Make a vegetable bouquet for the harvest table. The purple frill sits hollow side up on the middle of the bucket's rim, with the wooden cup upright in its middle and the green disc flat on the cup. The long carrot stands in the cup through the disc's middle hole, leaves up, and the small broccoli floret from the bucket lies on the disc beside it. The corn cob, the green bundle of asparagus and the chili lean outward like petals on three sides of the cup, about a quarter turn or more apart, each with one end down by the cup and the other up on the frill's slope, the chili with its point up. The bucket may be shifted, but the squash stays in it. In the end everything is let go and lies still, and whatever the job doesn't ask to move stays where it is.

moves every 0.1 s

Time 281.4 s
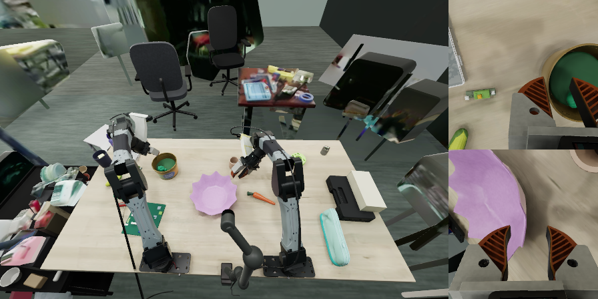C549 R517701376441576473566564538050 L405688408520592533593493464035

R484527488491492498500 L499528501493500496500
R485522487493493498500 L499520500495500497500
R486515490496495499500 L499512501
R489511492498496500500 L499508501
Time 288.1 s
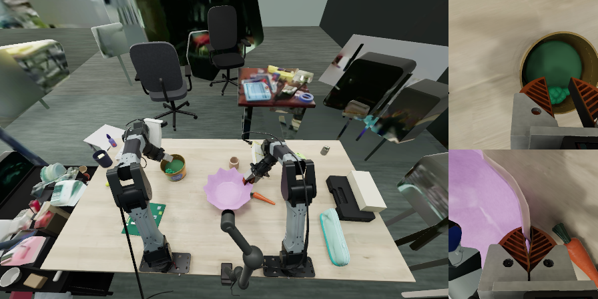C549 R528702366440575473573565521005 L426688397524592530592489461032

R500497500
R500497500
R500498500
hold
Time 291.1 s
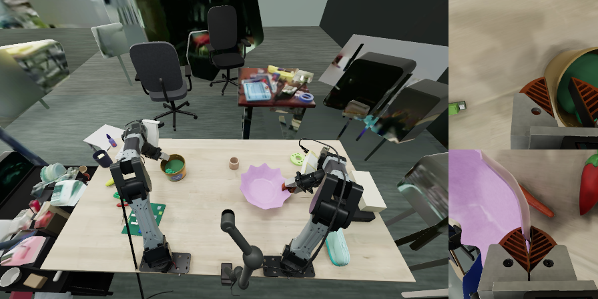C549 R571694353433574507574567490005 L417697406524593529592489462032

R509513494 L499516494497499501500
R507510495 L499514494497499500500
R506509495 L499513494496499500500
R505509495 L499511495497499501500
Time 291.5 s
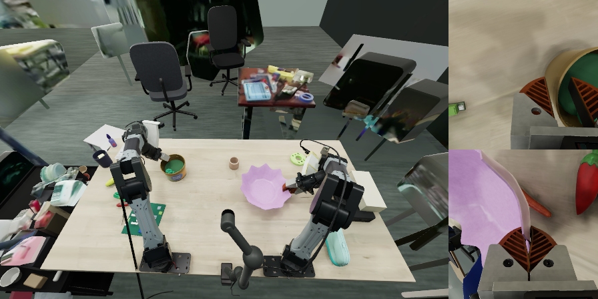C549 R572695353433574508573567489005 L417698406524593529592488462032

R505509495 L499511495497499501500
R505509495 L500511495497499501500
R504508496 L500510495
R503507498 L500507497
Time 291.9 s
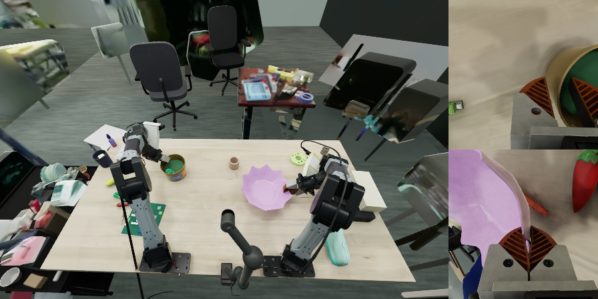C549 R572696352434574508574567489005 L417700405523593527592488463032

R501506499 L500503498
R501505499
R500504499
R500502499
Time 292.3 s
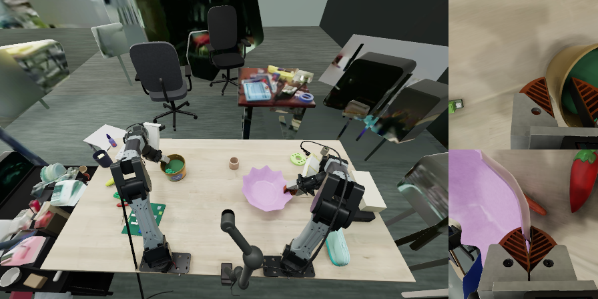C549 R573697352434574507574567488005 L417701405522594527592489463032

hold
hold
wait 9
L500499501500501500492
L500499501500501500492
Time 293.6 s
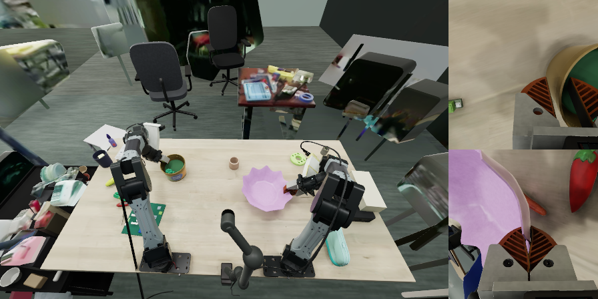C549 R573697352433574506573567488005 L417701404522594527592488464026

L500499501500501500484
L500499501500500500485
L500499501500501500488
L500499501500500500492
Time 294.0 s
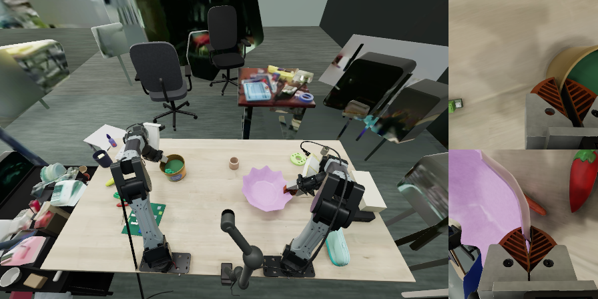C549 R573697352433574506573567488005 L417701404522594527592488464006

L500499501500500500494
L500498501500500500495
L499498501500500500495
L499489502503500500495
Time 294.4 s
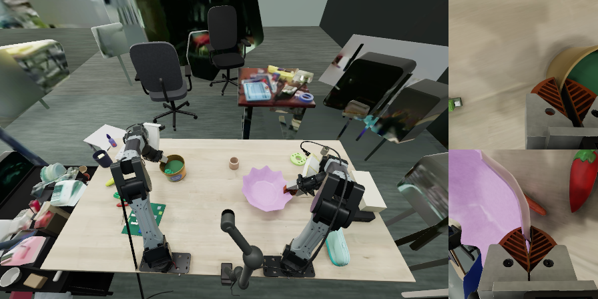C549 R573697352433574506573567488005 L417701404522594526592488464006

L499480503505500501495
L512470496505501501495
L524460489505501501495
L533459482505500501495
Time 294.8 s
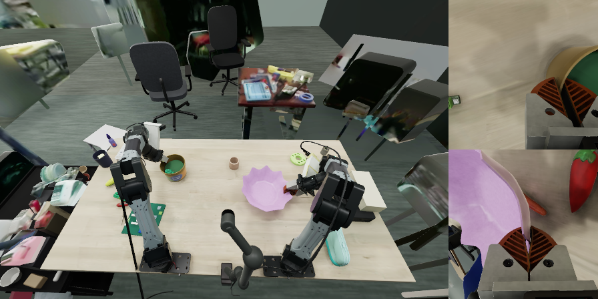C549 R573697352433574506573567488005 L419698402522594526592489463006

L541463477504500500495
L541473475503499500495
L538484475502497500495
L537489474501496500495
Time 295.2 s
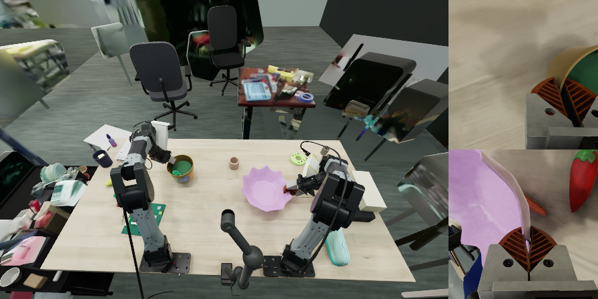C549 R573697352433574506573567488005 L433691395522594527591490461006

L537489474501496500495
L537489475502496499495
L537491475502496499495
L536493474502496499495
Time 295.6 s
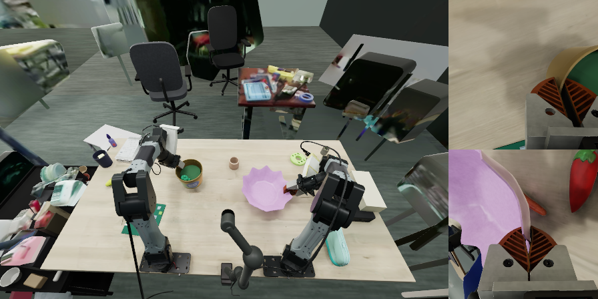C549 R573697352433574506573567488005 L445691387522594526591489461006

L536495474501496500495
L535497474501496500495
L534498475502496500495
L534500474502496499495
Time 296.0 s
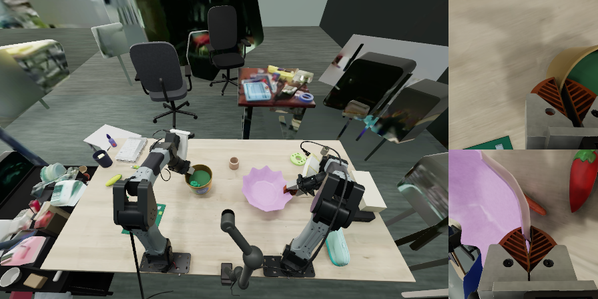C549 R573697352433574506573567488005 L458691379522594525591489460006

L533502474501495499495
L532504474501495499495
L528506477501495500495
L522506480501495500495
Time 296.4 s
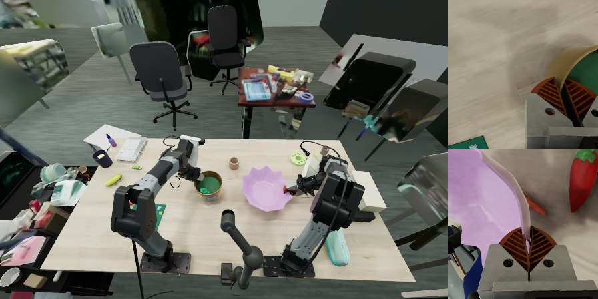C549 R573697352433574506573567488005 L469694371522594524591489460006

L517505484502495500495
L510503488502495500495
L507503489502495500495
L505503492502496499495
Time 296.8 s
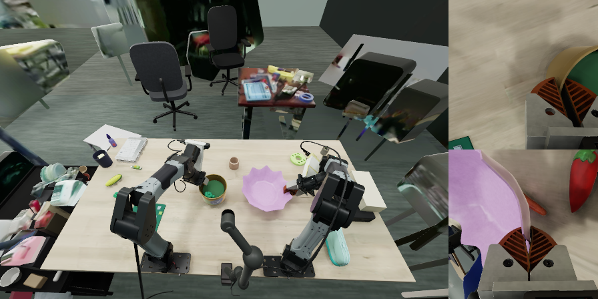C549 R573697352433574506573567488005 L474697368521595524592489461006

L505503492502496499495
L504502492503497499495
L503501493503497500495
L501501494502498500495
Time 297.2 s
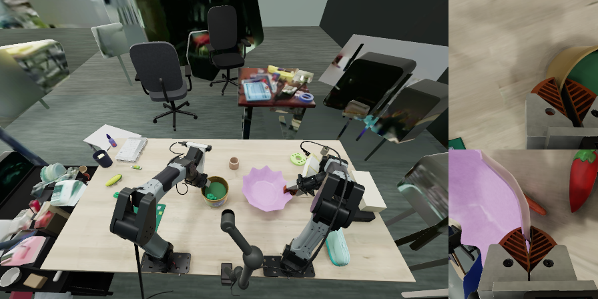C549 R573697352433574506573567488005 L476699366521595524592489462006

L500502496503498500495
L500504496503498500495
L499504494
L498501494
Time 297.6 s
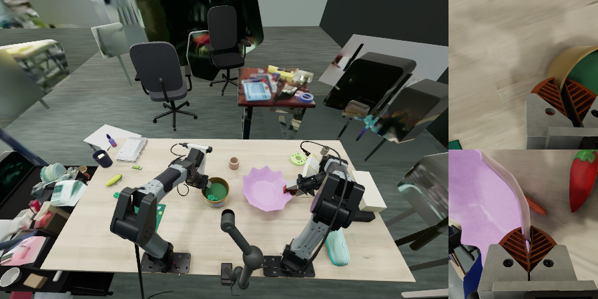C549 R573697352433574506573567488005 L476700366521595525592489462006

L498498496
L498497497
L498497497
L498497497
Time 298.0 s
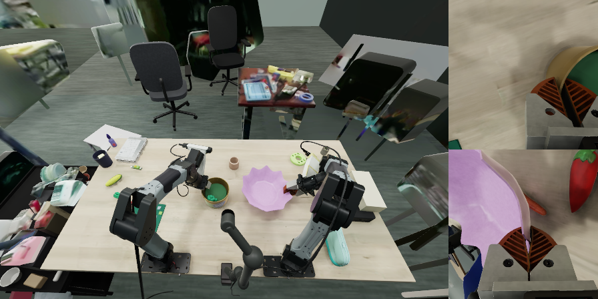C549 R573697352433574506573567488005 L476701365521594525592489463006

L499497497
L500498499
hold
hold
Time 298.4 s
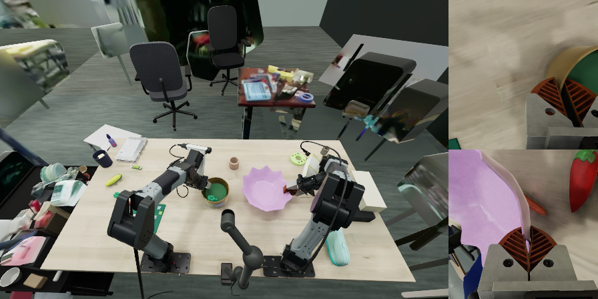C549 R573697352433574506573567488005 L476700365521594527593489464006

hold
hold
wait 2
L500499500500500500527
L500499500500500500527
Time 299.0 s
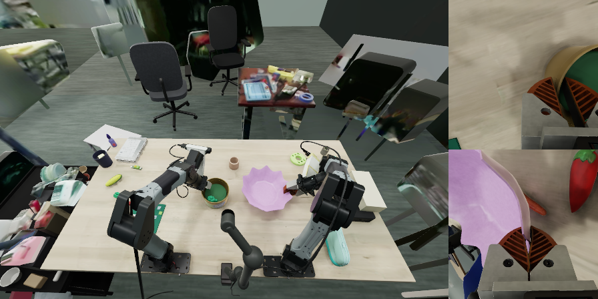C549 R573697352433574506573567488005 L476700365521594527593489464022

L500500500500500500518
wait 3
L500491500502500499500
L500482500506500498500
L500468500508500497500
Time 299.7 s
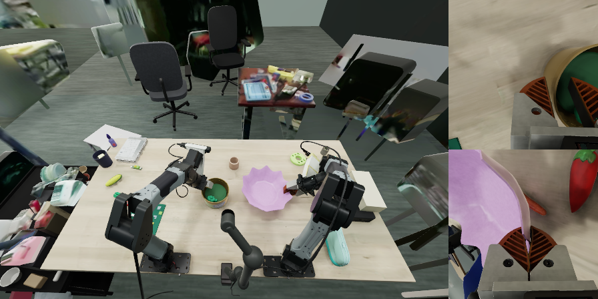C549 R573697352433574506573567488005 L476696365523592531592490463031

L501459499509500497500
L508468494499499501507
L516474493491498504507
L521480494487498506513
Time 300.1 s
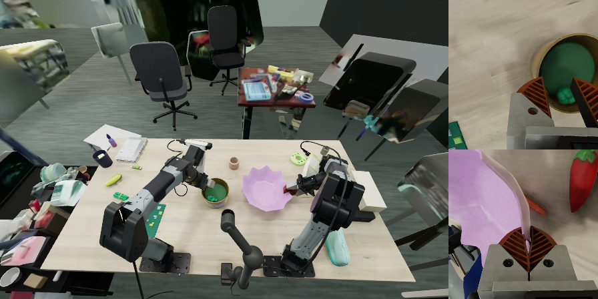C549 R573697352433574506573567488005 L479686360522594527592489462040

L520491493484496508510
L512497497489495506505
L511498498491495505510
L508498496491496506510
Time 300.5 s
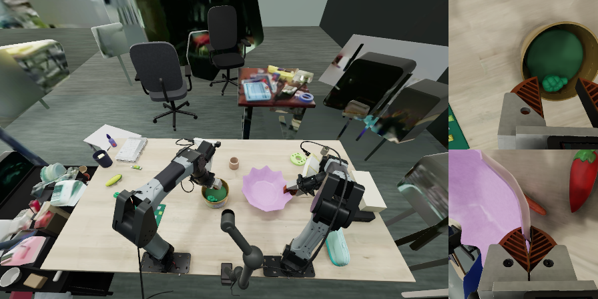C549 R573697352433574506573567488005 L484685356515598513593491466054

L510499496491496506505
L508500499493497504500
L505502500494497504500
L504502500494497504500
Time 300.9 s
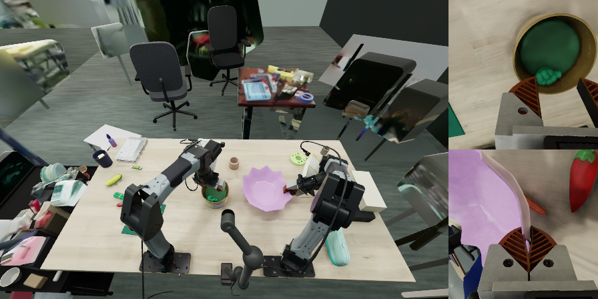C549 R573697352433574506573567488005 L486685353510599505595492468056

L505504498494498504500
L505505498493498504500
L505505498493498504500
L505504499494498504500
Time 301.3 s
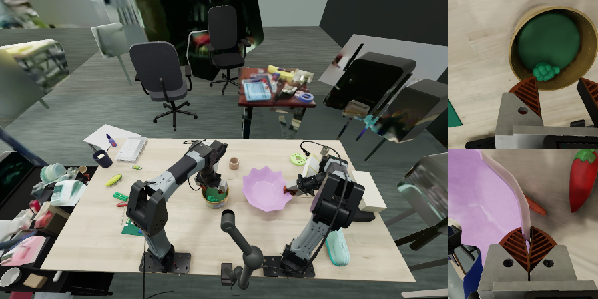C549 R573697352433574506573567488005 L488686351506600499595494470056

L504503501496499503500
L503502503497499501500
L502501504
L501501503
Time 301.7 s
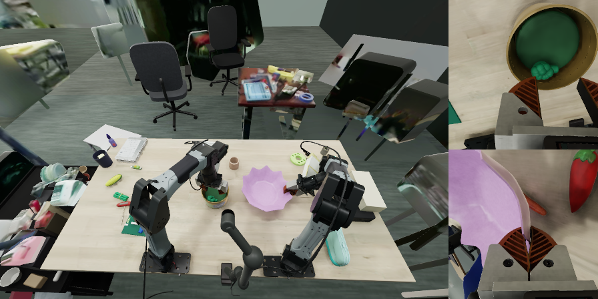C549 R573697352433574506573567488005 L488687351505600497595494470056

L501501503
L501501503
L502501502
hold
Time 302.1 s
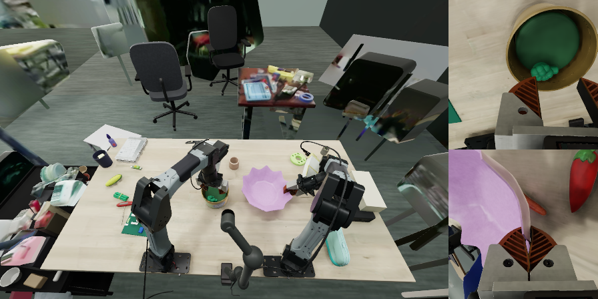C549 R573697352433574506573567488005 L489687351504600496595495470056

hold
hold
hold
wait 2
L498507499496500503500
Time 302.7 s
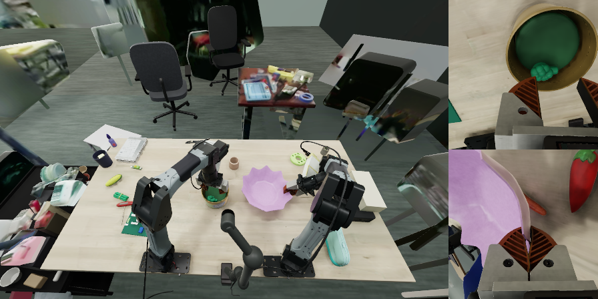C549 R573697352433574506573567488005 L489687351504600495595495471056

L496514497492501506500
L496520497490501507500
L497522497491501506500
L498520498493501505500
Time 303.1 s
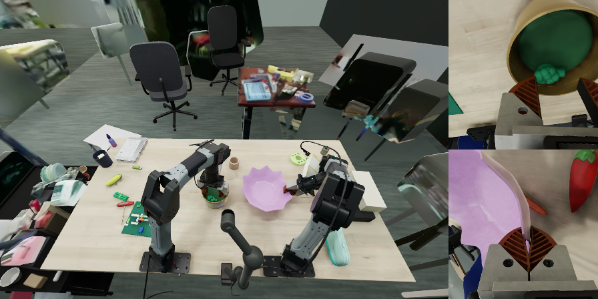C549 R573697352433574506573567488005 L488694350496599484596499471056

L498518498494501504500
L498512499496501503500
L499511500
L499509500
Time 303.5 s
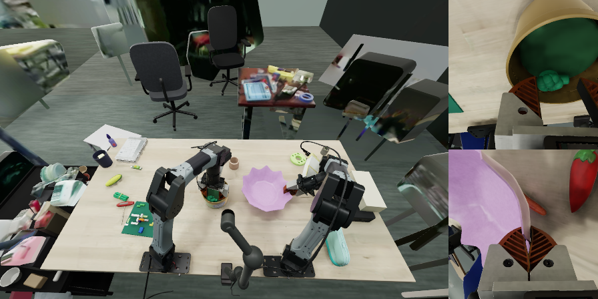C549 R573697352433574506573567488005 L487698350493598479596500471056

L498510500
L497511498
L497514496
L495516494
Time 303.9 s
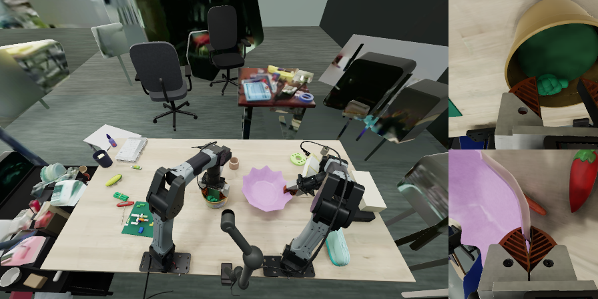C549 R573697352433574506573567488005 L488699351494598481596500471056

L495517494
L495515494498501502500
L495512494498501502500
L494510494498501502500
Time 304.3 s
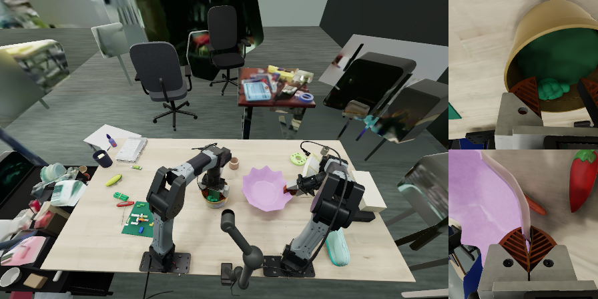C549 R573697352433574506573567488005 L488700351494598481596500471056

L495509494
L495509494
L495509494
L495507495
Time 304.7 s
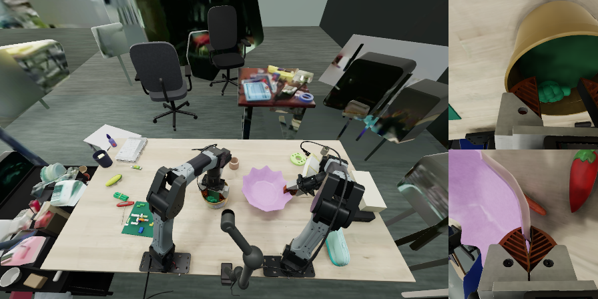C549 R573697352433574506573567488005 L488702350494598480596500471056

L496505496
L497503498
L497503498
L497503498499501501495
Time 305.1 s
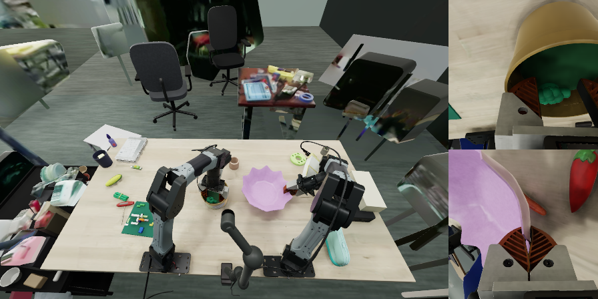C549 R573697352433574506573567488005 L487702350494598480596500471055

L497502498499501501495
L498502499499501501491
L499500500500501500491
L499500501500501500491
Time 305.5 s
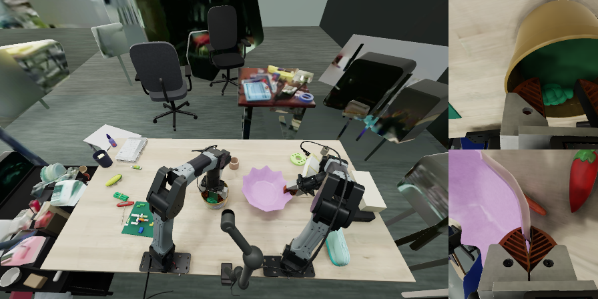C549 R573697352433574506573567488005 L487703349493598479596500471048

L499500500500501500491
L500500500500501500495
L500500500500500500495
L499500500500500500495
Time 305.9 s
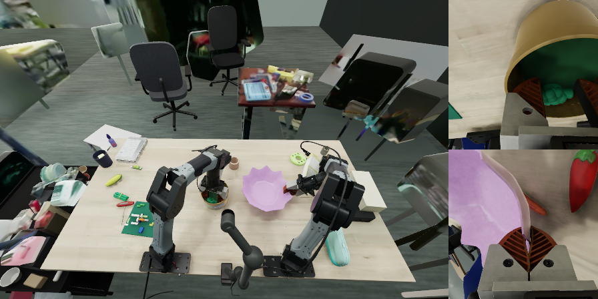C549 R573697352433574506573567488005 L487703349493598479595500470048

L500500500500500500506
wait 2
L500489501504500498500
L500478501507500496500
L498464502510498495500
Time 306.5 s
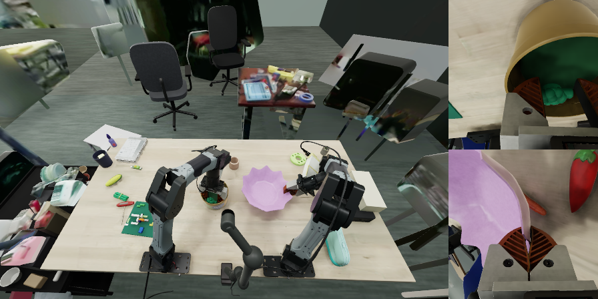C549 R573697352433574506573567488005 L487702349494598480595500470048

L497451505512497493500
L497450507512496493500
R494492501501499500496 L486456515509493494500
R489483502501498500496 L476462523507490495500
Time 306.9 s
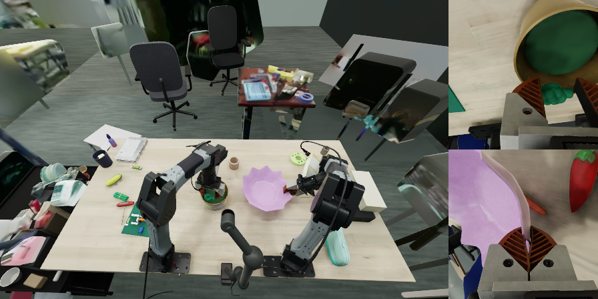C549 R573697352433574506573567488005 L483692349497599485596499474048

R485475503502497500496 L468465527505489496500
R475469505504495499496 L466470527505490497500
R468465509507494498496 L466477528505491497500
R463462509508494498496 L464484527503491498500
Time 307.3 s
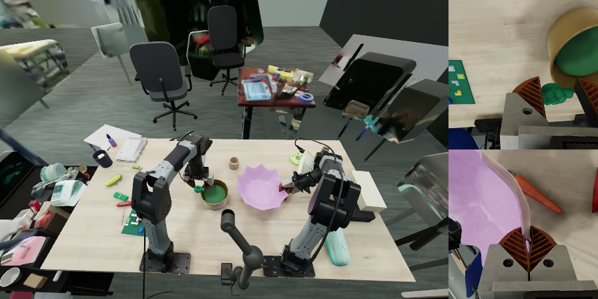C549 R565692352433574502573567491005 L471686357500599485599498487048

R474468507506496499496 L476489520503494498500
R473471506505497499496 L476494520502494499500
R469472506505496499496 L473496521502494499500
R460469506506495499496 L465497525502491499500
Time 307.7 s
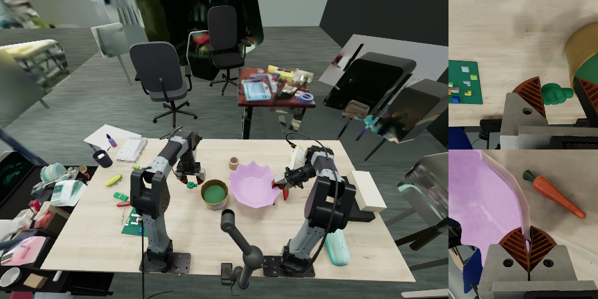C549 R556687354433574499574567496005 L462687362502599484600498495048

R471472507507496499496 L474495519502493499500
R471473507507497500496 L475498519502494500500
R468474508507497500496 L473501520502493500500
R459472508507495500496 L465506524502491500500
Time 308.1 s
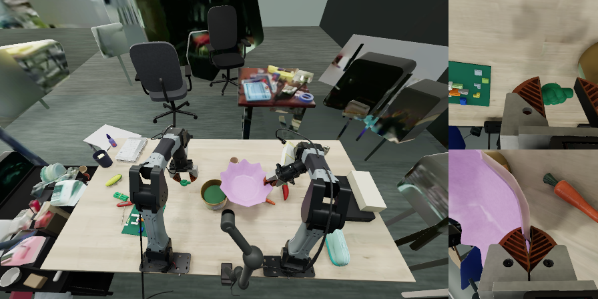C549 R546683355433574497574567501005 L453690367503598481600498503048

R469473506507497500496 L474503519502493500500
R469474506507497500496 L477506519503494500500
R466475507507497500496 L477510522504493500500
R457474507508495500496 L471517525504491500500
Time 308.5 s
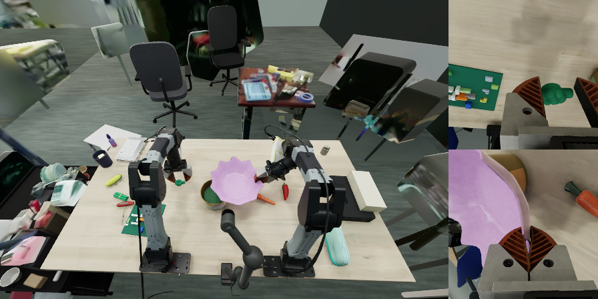C549 R536680357433574496574567506005 L445696370503598479599499511048

R469477505507497500496 L477511519503492500500
R469479505506497500496 L481513517502492500500
R466481506506497500496 L484517518503492500500
R459481507507495500496 L483523518503491501500
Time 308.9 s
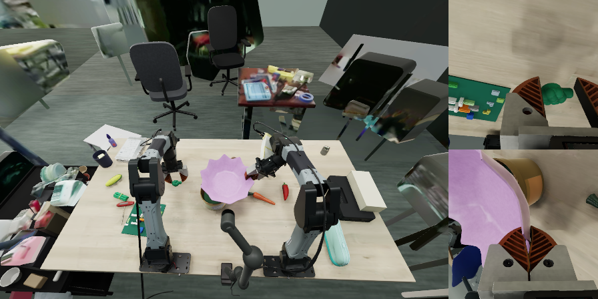C549 R525677359433574495573567513005 L439704374505598479598499517048

R470486504505497500496 L487516512502492500500
R478496505503498500496 L491513506501492500500
R482503506503499499496 L494513504500492500500
R480506505503497499496 L494515504500492500500
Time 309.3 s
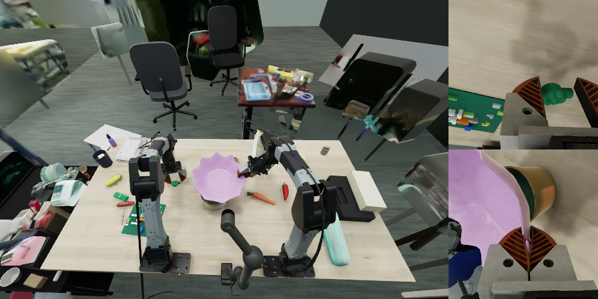C549 R518676361432574497572567518005 L436710377505598480598500521048

R482508501501497499496 L495514502499492500500
R489508499 L496508502500493500500
R494506499 L496506502500493500500
R497504498 L497506503500494500500
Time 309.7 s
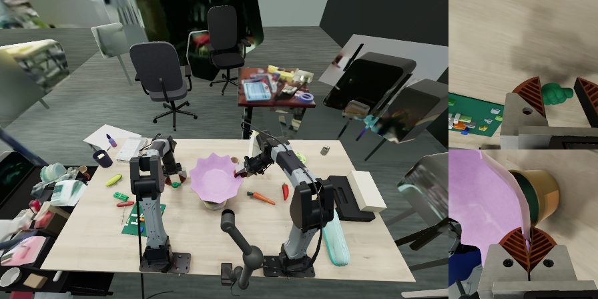C549 R515677362432573496572567519005 L436713377505598479597500524048

R497504498 L496508502500493500500
R497504498 L497508502500494500500
R497504498 L497507502500494500500
R498504499 L497507502500494500500
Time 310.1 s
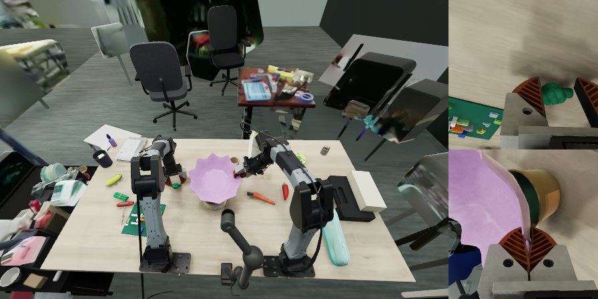C549 R514677361433574496572567520005 L436716377505597478597501526048

R499503500 L497507502500494500500
R500502500 L497504502500494500500
L497502502501495500500
L497500502501495500500
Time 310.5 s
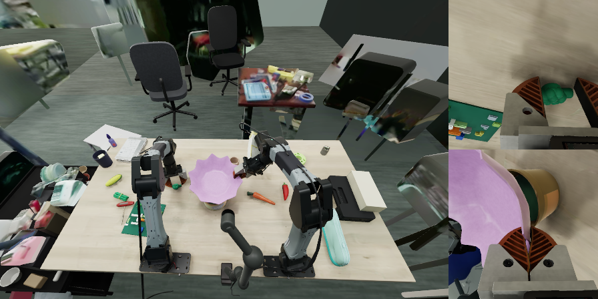C549 R514678361433574495572566520005 L436717377505597478596501527048

L497499502501495499500
L497498503501495500500
L497498503501496500500
L498498503501496499500
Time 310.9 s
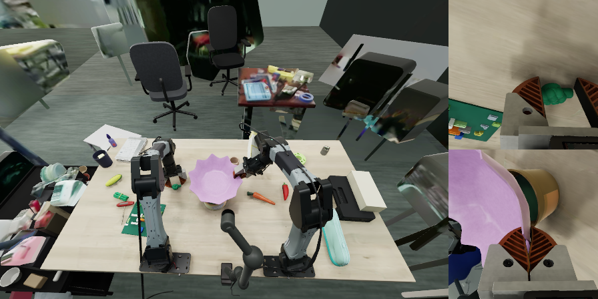C549 R514678361434575495573566520005 L435717376505597478596501529048

L499498503
L500498503
L501498503
L502498503
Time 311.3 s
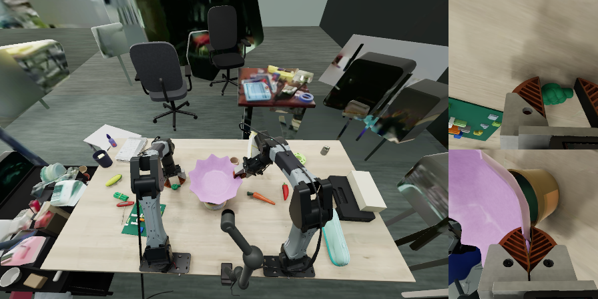C549 R514678361434575495573566520005 L434717376506597478595502531048

L501498503
L501498503
L501498503
L500498503
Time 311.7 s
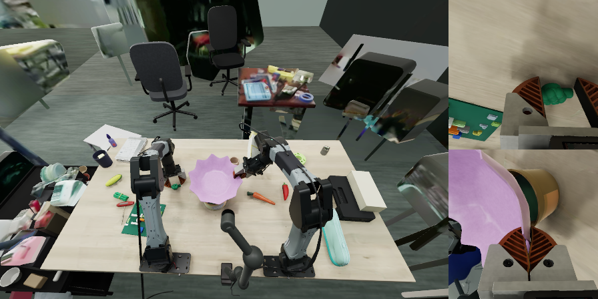C549 R514678361434575495573566520005 L434717377506597478595501532048

L500499503
L500499502
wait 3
R498507497496500499496
R496513494492500498496
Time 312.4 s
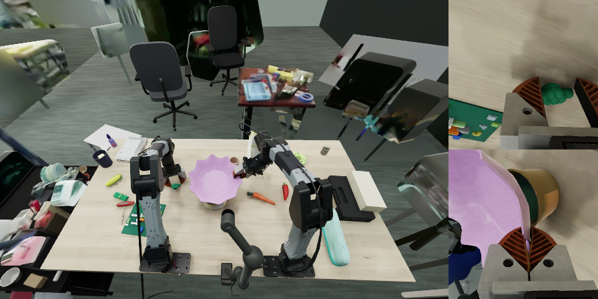C549 R514678361434575495573566520005 L434717377506598479595501532048

R496515494491500497496
R497517495491500497496
R499514497493501498496
R500512497494501498496
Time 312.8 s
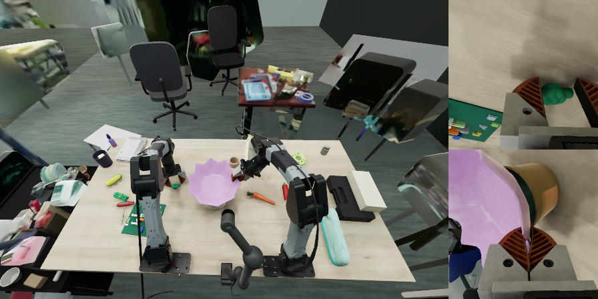C549 R513683360435575489574566515005 L434717377506598479595501532048

R500511497494501498496
R500511497495500498496
R500512498497500499496
R501512498
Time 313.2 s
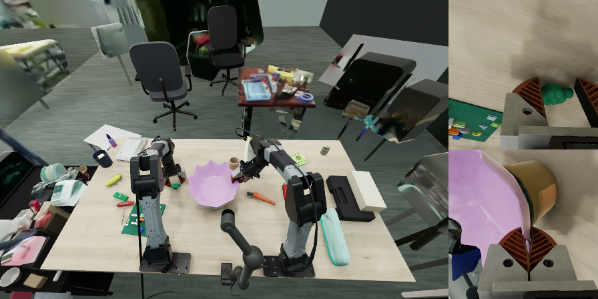C549 R512686359435575486574566512005 L434717377506598479595501532048

R501510499
R500506499
R500503500
R500503500
